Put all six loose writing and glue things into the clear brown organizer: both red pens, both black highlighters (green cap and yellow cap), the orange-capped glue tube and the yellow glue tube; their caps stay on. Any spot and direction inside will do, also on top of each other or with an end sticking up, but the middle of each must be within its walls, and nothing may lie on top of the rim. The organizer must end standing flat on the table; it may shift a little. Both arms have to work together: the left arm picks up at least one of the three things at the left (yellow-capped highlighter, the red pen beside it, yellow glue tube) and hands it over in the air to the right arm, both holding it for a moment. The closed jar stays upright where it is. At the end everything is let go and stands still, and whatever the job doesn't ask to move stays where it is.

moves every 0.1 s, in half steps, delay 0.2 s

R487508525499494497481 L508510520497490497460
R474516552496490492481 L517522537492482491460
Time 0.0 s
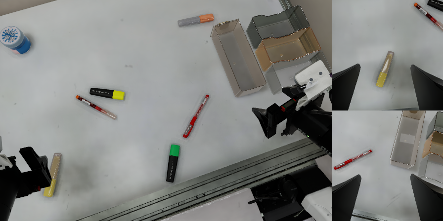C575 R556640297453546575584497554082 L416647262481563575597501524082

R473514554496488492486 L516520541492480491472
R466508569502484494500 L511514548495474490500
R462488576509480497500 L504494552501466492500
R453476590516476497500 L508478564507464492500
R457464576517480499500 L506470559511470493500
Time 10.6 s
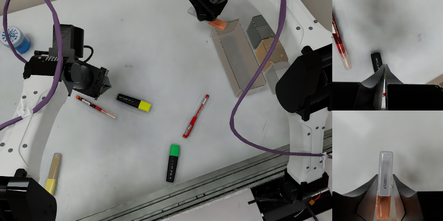C575 R522663366455585527550498587023 L454673315505595530538471588000

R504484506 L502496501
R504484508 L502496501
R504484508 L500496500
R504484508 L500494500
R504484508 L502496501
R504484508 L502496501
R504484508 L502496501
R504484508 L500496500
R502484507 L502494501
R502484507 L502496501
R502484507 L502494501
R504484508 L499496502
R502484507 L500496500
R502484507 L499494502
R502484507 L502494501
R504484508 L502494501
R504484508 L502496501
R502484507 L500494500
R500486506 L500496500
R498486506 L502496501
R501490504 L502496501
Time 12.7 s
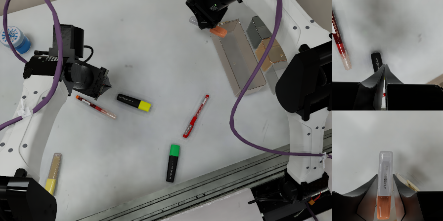C575 R523666364457587523550501587023 L454673315504595530538471588000

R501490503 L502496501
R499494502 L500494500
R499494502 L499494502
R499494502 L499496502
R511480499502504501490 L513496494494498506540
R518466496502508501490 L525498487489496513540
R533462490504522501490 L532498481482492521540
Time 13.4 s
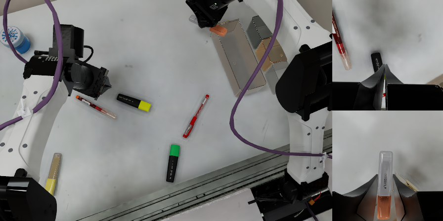C575 R523665364457587524550501587023 L454673315504595530538471588004

R547460486505536504490 L539502477476490528516
R558462484508548503490 L535506472472488533512
R560466497513554504490 L525512464468484538505
R557474506516556503490 L512522458466484537500
R556484508516558503490 L504526457469484536500
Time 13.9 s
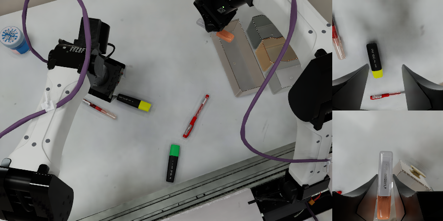C575 R529662358460588527560503580023 L462673315493597522539482590053

R556488510514560503490 L492520461477486526500
R556488508514560503490 L484510467483490520500
R542486514514546503490 L481496475489492513500
R540488513514542503490 L485490487495494509500
R537490515514540503490 L488492492497496508500
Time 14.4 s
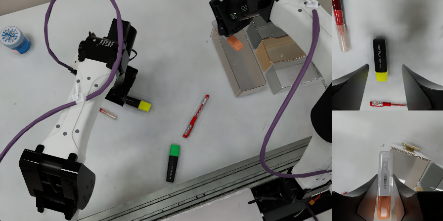C575 R538661354470587539581501559023 L465678310479597509535499594053

R539496509512538502490 L489496494497498508500
R535494510512532502490 L489496494497498508500
R530492512513528500490 L489496494497498508500
R527494513513524500490 L491496495498498506500
R528498511511524499490 L491496495498498506500
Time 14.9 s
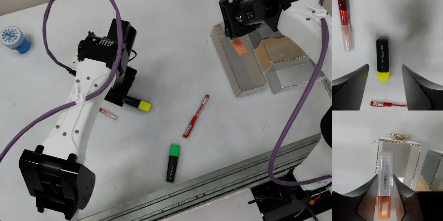C575 R543662353477586546590501543023 L464677310478597508534500594053

R528500510511524499490 L491496495498498506500
R528500510511524499490 L491496495498498506500
R524496510511520499490 L491496495498498506500
R519492513511514499490 L491496495498498506500
R516490514511512499490 L493496496498498506500
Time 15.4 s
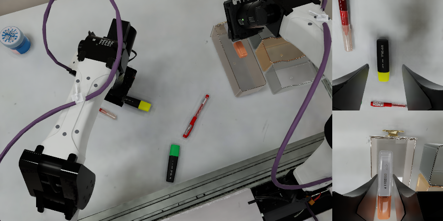C575 R545663352481585548594501535023 L464677310478597508534500594053

R515490513511510499490 L495496496
R515492511509510499490 L497498497
R515492511509508499490
R515492511509508499490
R515492511509508499490
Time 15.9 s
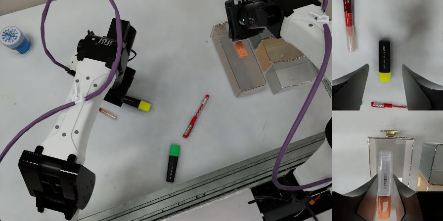C575 R546663352482585550594501533023 L463676309476597508533501594053

R513492511509508499490
R513492511509508499490
R513492511509508499490
R513492511509508499490
R513492511509508499490
R512492508507508498490
R508492507506506500490
R504496506
hold
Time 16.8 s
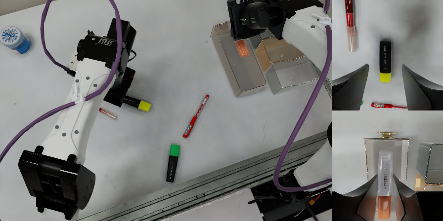C575 R547662353483583553595500531023 L463676309475597507533501594053

hold
hold
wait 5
R500532500 L500522500
R499562502 L503542499
R500558500 L503542499
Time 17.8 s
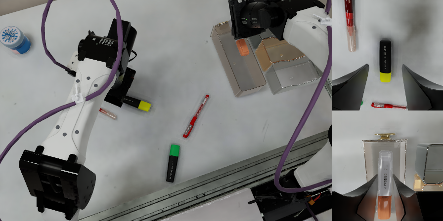C575 R547662353484583554596500529023 L463676309475597507533502594053

R496566505 L503538503
R494574513 L506530513507502498500
R494580511 L504532512507502498500
R496582507 L505528510505502497500
R495558509 L503524509505502497500
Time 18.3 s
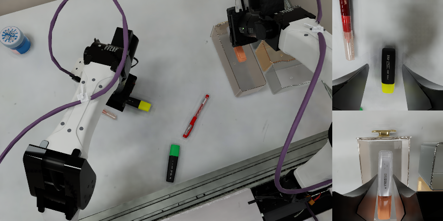C575 R548671352484582555596500529023 L463684307474597504533505594053

R495536509 L503524509505502497500
R495524509498500499514 L503528505
R497524503496498499509 L503536505
R498496499494498498508 L503542505
R498466499494498498500 L503550505
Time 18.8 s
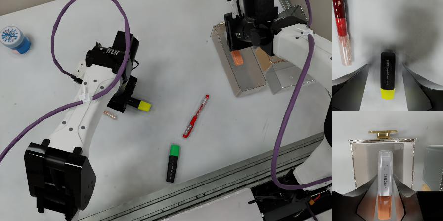C575 R548677353483581556596500529028 L463687308475597505533504594053

R498462499494498498500 L503552505
R488436492493498502500 L503544505
R482422479490498505500 L503538505
R475408468489498509500 L503532505
R476424471489498509500 L503532505
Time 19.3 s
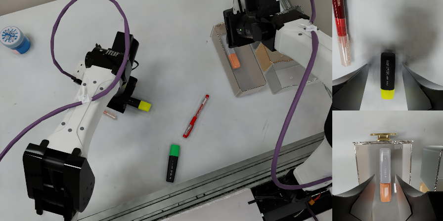C575 R547672354484582555596500529031 L463687308475597506533503594053

R461444453485498512519 L503532505500502500460
R445468433480496516519 L503532505500502500460
R427476416477494520514 L500530500498500499460
R435476430480494516500 L499530491494500500478
R436478428481494519500 L497530489494500500478
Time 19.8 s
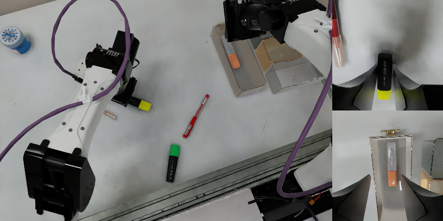C575 R543660348479583552596507527050 L463687310476597509534500594024

R437484424479496518500 L497530489494500500478
R427486414477496520500 L497530489494500500490
R438492422478494516500 L497530489494500500490
R438494420478496516500 L497514489494500500490
R441496419475496517500 L497498489494500500490
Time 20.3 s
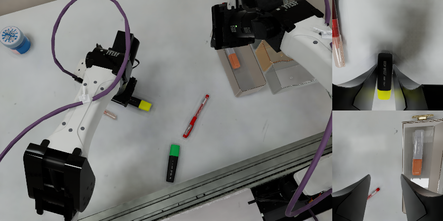C575 R531655338469583547594519527050 L463687310476597509534500594024

R434496408475496519500 L497484491494500500490
R442496421478496516500 L498480493
R441496419478496516500 L501470498502506494490
R441498419477496518500 L503460503511512487490
R433502410475496519500 L504450506517516480490
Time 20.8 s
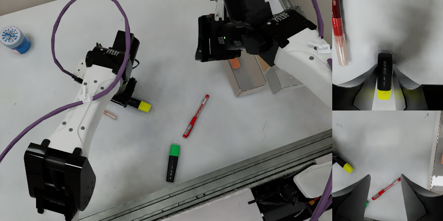C575 R521652328461582541592531526050 L463687308475597507534502594023

R443502424478496516500 L506446506520516479490
R441508432480496514500 L516428516527522471490
R441516436482496515500 L520414530535526465490
R455516447485496512500 L526404536541530459490
R466510463490496509500 L531396540546534456490
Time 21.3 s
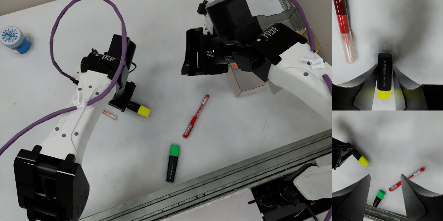C575 R512653316454582533589540522050 L464685306483598511541497591023

R479498482496498507500 L541400548549536455490
R484494490498496506500 L549404548549538455490
R487498487497496503500 L556412553549538455490
R487500487497494503500 L559416551547538455490
R488500485497494503500 L562418553549538455490
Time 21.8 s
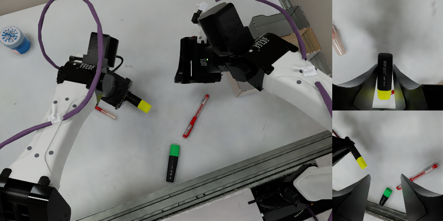C575 R509654313452582531588544521050 L468675310503596528550474583023

R488502485497494501500 L564416555551538454490
R490502486497494501500 L566414554554540453490
R490502486496494501500 L566410554556540453490
R490502486496494501500 L568408555556540453490
R490502486496494501500 L569408553558540454490
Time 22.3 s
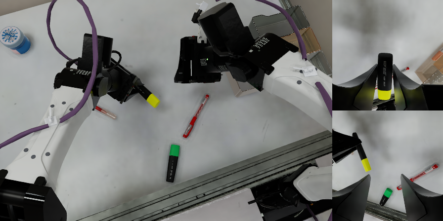C575 R509654313452582532587544520050 L478672316532586541554448567023

R490502486497494501500 L570416549556540453490
R490502486496494501500 L570430543554540453490
R490502486496494501500 L553446530544534464490
R490502486497494501500 L551462525541532467490
R490502486497494501500 L546468520535530470490
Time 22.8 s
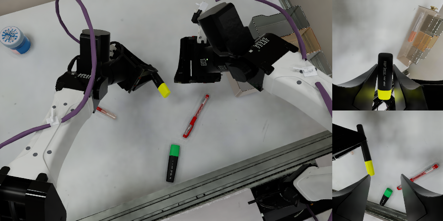C575 R508654313451582531587544521050 L488665323554567551549426546023

R492502487497494501500 L547466518535530470490
R491502489497494501500 L538464513532526475490
R491502489497494501500 L533464509529524476490
R491502489497494501500 L530462506529522478490
R491502489497494501500 L532464505527522477490
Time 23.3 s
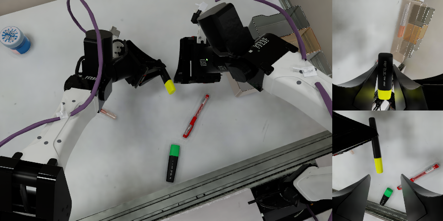C575 R508654312451582531587544521050 L494665327566554552544416533023

R491502489497494501500 L531470502527522477490
R493502489 L534472501524522479490
R496502492 L530470498523520480490
R499504496 L527468496520518484490
L521464494520516486490
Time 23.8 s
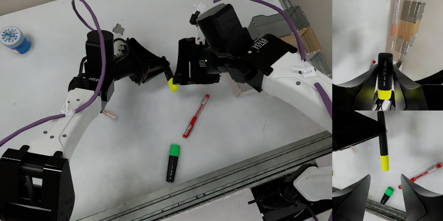C575 R507654311450581530586545522050 L497665329572545552539411524023

R501504498 L517464493519514487490
R501504498 L515468492516514489490
L513472492514514490490
R501504498 L513472492513514492490
L511474491513514492490
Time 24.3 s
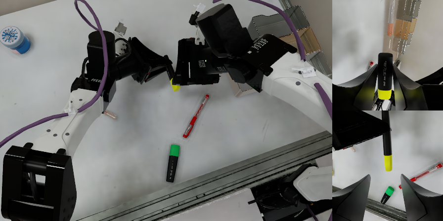C575 R507654311450581529586546522050 L498664330575542552536409521023

R501504498 L511472491513512492490
L511472491513512492490
L511472491513512492490
L511472493513512492490
L511472491513512492490
L511472491513512492490
L511472493513512492490
L511472493513512492490
L511472493513512492490
L511472493513512492490
L511472491513512492490
L511474493513512492490
L508478494510510495490
L506484496508506496490
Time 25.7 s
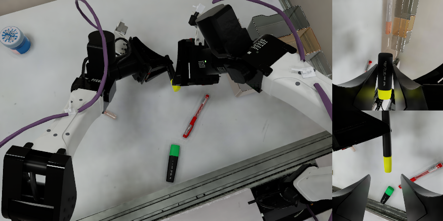C575 R507654311450581529586545522050 L499663329576539551535408519023

L505486497508506496490
L503486497508504496490
L503486497508504496490
L503486497507504498490
L503486497507504498490
L503486497507504498490
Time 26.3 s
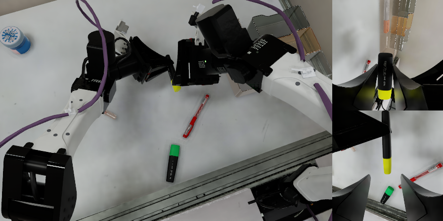C575 R507654311450581529586545522050 L500662329577538551534408517023

L503486497505504497490
R488518511 L503486497507504498490
R475536519 L503486497505504497490
R462554525 L503486497505504497490
R456564530 L503486497507504498490
R461552529 L503486497507504498490
R468536527503504503500 L503486497505504497490
R478516522503506503500 L503486497507504498490
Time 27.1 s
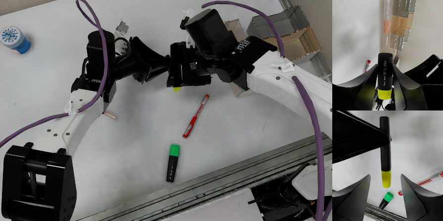C575 R503662312450583526587544523050 L500662329577538551534408517023

R485506518503506503500 L503486497507504498490
R491502514503506503460 L503486497505504497490
R491500514501506503460 L503486497507504498490
R494502513501506503461 L503486497507504498490
R490498509501504503484 L505486497505504497490
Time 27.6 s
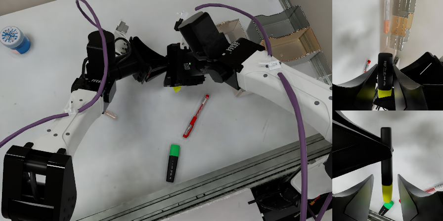C575 R501665314450582527586544524027 L499662329577538551534408517023

R490498509501504503485 L506486496505504497490
R490498509501504503485 L505486497505504497490
R490498509 L505486497507506498490
R490498509 L506486496507506498490
R490498509 L505486497505504497490
R490498509 L505486497507504498490
R489498507 L505484497507504498518
R491496508 L506482496507506498518
R491494508 L506480496508506496517
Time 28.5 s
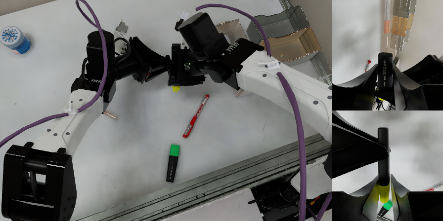C575 R501666314451583527587544523016 L499663329577538551534408517024

R498490506 L506480496508506496500
R500488506 L505480497508504496500
R503488505 L505480497507504498500
R503488505 L505482497507504498500
R528482510503498497490 L480474483506506502511
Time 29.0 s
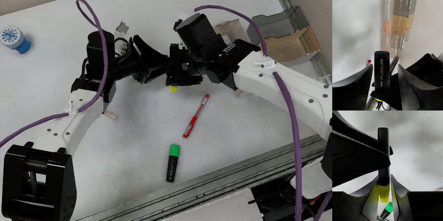C575 R499666315450582528587545522016 L499663329578538550534408517040

R554476514504498493490 L456466466506506506511
R558476515504498493490 L455464464506506506508
R582474515506498489490 L439452454508510515500
R597468514507496485490 L429440455513512523500
R613464510508494482490 L420446442511516529500
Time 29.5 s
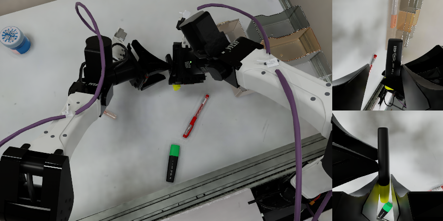C575 R503667317452583528588544521016 L496665325577542548537409520051

R620470507507494479490 L417458432509518535500
R623478499506492477490 L420476423505518535500
R624484495504492474490 L422490419502518537500
R625488493503490473490 L420498418502518539500
R625488491503490473490 L417500421501516540500
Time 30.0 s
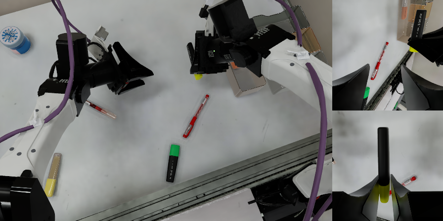C575 R518662323457584533590537522016 L483661317572553544552416515051

R625488491503490473490 L414500423502516543500
R623490491503490473490 L412498422502516543500
R621492490503490473490 L413498420502516543500
R620494488502490475490 L412500422502516543500
R606500485501490477490 L411502419502516543500
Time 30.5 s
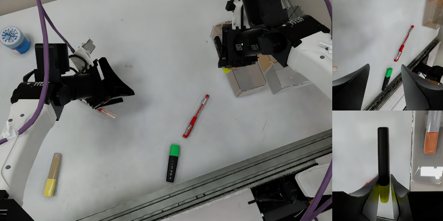C575 R537660327467587535594525524016 L469664305563569537570429512051

R593506481500490481490 L410502421502516545500
R577508477499490483490 L410500421502516543500
R554506476498492487490 L410500423502516543500
R538498475499494491490 L410500423501516542500
R525492475498494493490 L411500426501516542500
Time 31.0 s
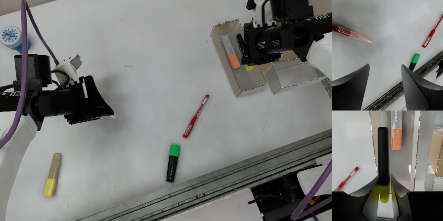C575 R552662329475590537595516526016 L454666293548582531585447507051

R521492475497494495490 L411502426500516544500
R521492475497496495490 L412506424500516544500
R521490475 L412506424498516544500
R521492475 L412510428498516544500
R521490475 L418512437499516540500
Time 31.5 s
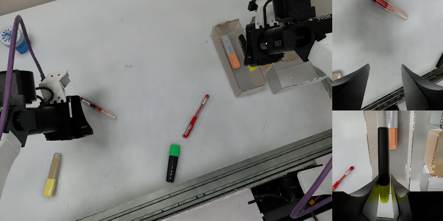C575 R554662330476590537595514527016 L439669281531591527595467501051

R519490475 L427514442499514535500
R519492475 L436510453500512532500
R519492475 L449502470504510527500
R519490475 L456498479505510523500
R519490475 L461498483506508519500
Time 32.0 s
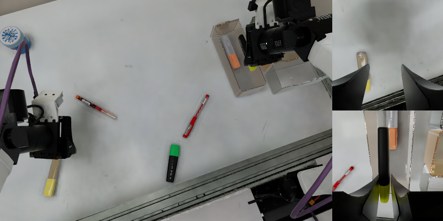C575 R554662330476590537595514527016 L427674269515597522599486495051

R519490475 L463498483506506519500
R519492475 L468498483505506516500
R519490475 L471494486505506516500
R518492477 L470494488506504515500
R518496479 L470494488506504515500
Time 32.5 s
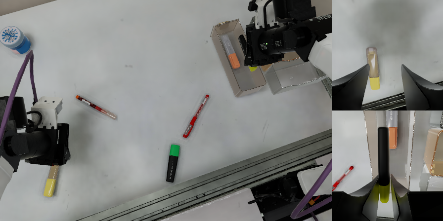C575 R554662329476590537595514528016 L423676267509597521599493491051

R517498480 L473494487504502512500
R517498480 L478490490505502510500
R517498480 L481488494506502508500
R517498480 L485488495504502508500
R515498480 L485486495504502506500
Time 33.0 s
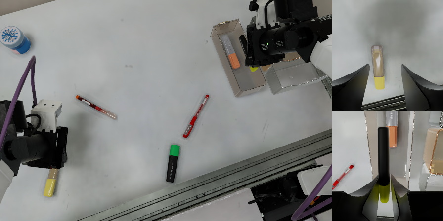C575 R554662329476590537595514528016 L421677265505598522599497490051

R515498480 L487486496504502506500
R514498484 L487486496504502506500
R511498487 L489486496504502506500
R510500489 L489486496504502506500
R510500489 L489486496504502506500
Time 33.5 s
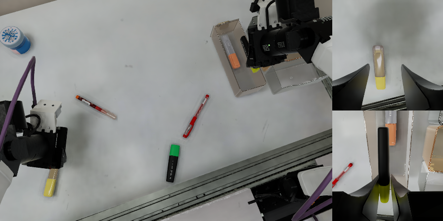C575 R555661328477590536595513528016 L421677265505597522599498490051

R508500488 L489488496504502506500
R508500488 L489486496504502506500
R508500488 L489488494
R508500488 L491492495
R508500488 L491494495
R508498490 L491494495
R506498494 L491494495
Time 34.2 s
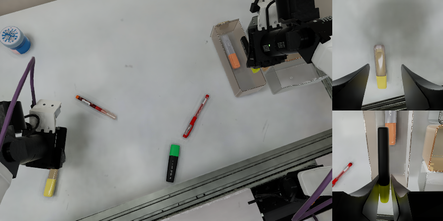C575 R555661327477590536595513528016 L420677265504597523599499489051

R503498497 L491494495
L493494496
L495494496
L498498499
hold
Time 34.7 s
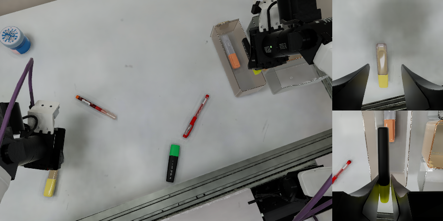C575 R556661326477591535595513528016 L419676265502597524599500489051

hold
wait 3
R494522500503492497490
R486544497504482493490
R484572499505476491490
R480584508510474491490
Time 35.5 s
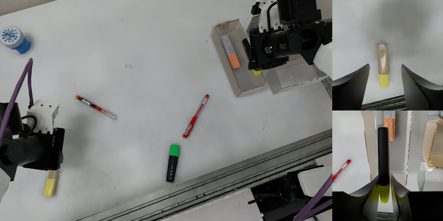C575 R557663326477591534595512529016 L419675265502597524599501489051

R479568518511478493490
R480568523510484495490
R481564525509490499490
R482560521506494500490
R484556518504496499490
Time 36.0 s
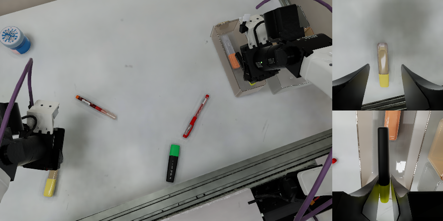C575 R556674323478592533592508539016 L419675265502597524599501489051

R484538518506496500490
R484524518506496502490
R484516516504496501514
R485514514502496501509
R486516510502496501508
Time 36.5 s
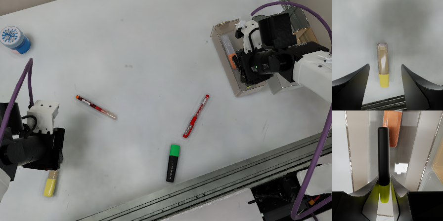C575 R556680324478591534591507540016 L419675265502597524599501489051

R487516508
R487514508
R487516506
R487516506
R489482507
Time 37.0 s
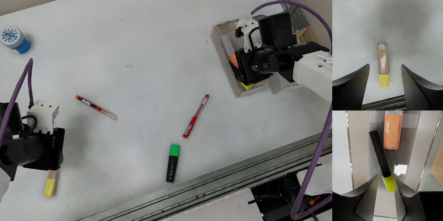C575 R556680325478591535591506541025 L419676265502597524599501489051

R492448506
R482406496498502499500
R474366489500508500500
R458390463499514497529
R446436435492520497529
R443486413485524495521
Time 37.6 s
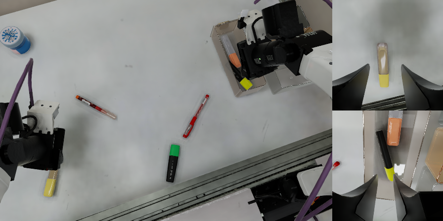C575 R554668326478590537591506541028 L419676265502597524599500489051

R460508432483524494500
R463518433485526495500
R463520435489528494500
R451522425491530495500
R457516439493526496500
